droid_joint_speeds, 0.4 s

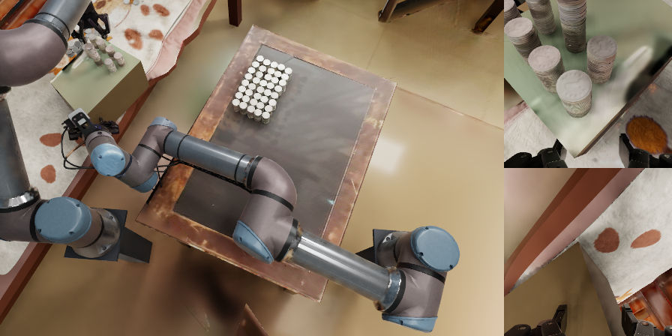R joints 160 -9 19 -152 -113 44, 334 533 36, 62 56 -55, -41 83 37, 61. L joints 90 -48 62 -77 -97 -12, 634 580 41, -44 -13 -89, -27 96 0, 60. Camera -155 -18 1036, 35 2 -94, 8 -100 1

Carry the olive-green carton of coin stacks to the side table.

[0.00, -0.13, 0.14, 0.00, -0.01, 0.00, 0.76, -0.01, -0.06, -0.01, 0.07, -0.01, -0.01, 0.76]
